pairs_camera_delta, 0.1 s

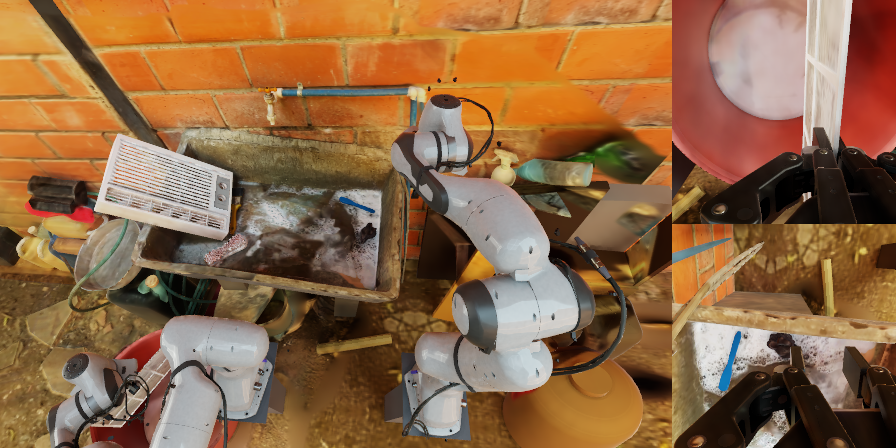R 245 -105 1116, -2 52 85, -4 85 -52, 38. L -704 554 1258, -2 51 86, -82 -50 27, 5. Camera 1240, 2 -51 -86

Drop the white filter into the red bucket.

R: position x=+0 y=+0 z=+0 grip=+1 | L: position x=+0 y=+0 z=+0 grip=-1
